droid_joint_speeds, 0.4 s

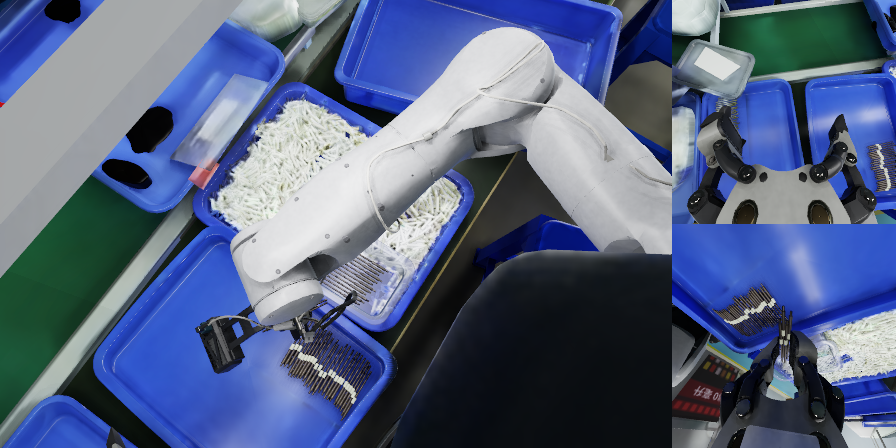R joints 1 -62 -14 -98 -7 13 76, 366 -78 111, 0 0 -100, 87 -50 0, 13. L joints 89 -85 -93 -127 78 -6 -63, 458 240 208, 82 -12 -56, -14 -99 2, 121. Camera 207 43 1021, 19 -28 -94, -83 -56 0

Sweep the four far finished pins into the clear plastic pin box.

[0.12, 0.54, -0.13, -0.37, 0.24, 0.71, -0.18, 0.95, 0.00, 0.00, 0.00, 0.00, 0.00, 0.00, 0.00, 0.00]
